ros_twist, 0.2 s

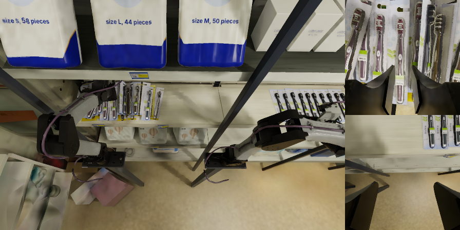R 99 -591 228, 82 -2 -58, -2 -100 0, 87. L 330 303 100, 66 12 -74, 17 -99 -1, 26. Camera -197 -26 898, 46 -1 -89, 1 -100 2

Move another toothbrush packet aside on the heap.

right_twist: {linear: {x: 0.000, y: 0.000, z: 0.000}, angular: {x: 0.00, y: 0.00, z: 0.00}}
right_gripper: {position: 0.087}
left_twist: {linear: {x: 0.002, y: 0.007, z: -0.019}, angular: {x: 0.01, y: -0.01, z: 0.01}}
left_gripper: {position: 0.025}
